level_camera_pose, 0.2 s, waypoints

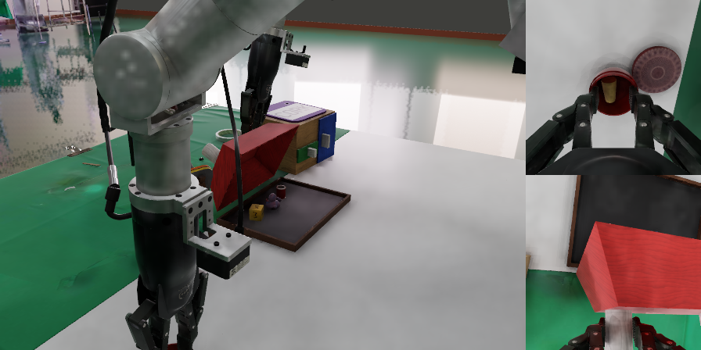R -33 370 1064, -20 96 -18, -43 -25 -87, 31. L -117 461 465, -5 100 3, -54 0 -84, 38. Camera 501, 0 40 91, 100 0 0
R492592516480596482457475413031 L471615366495600503446500416038

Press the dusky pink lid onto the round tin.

R492592516480596482457475413000 L471615367495600503446500416079
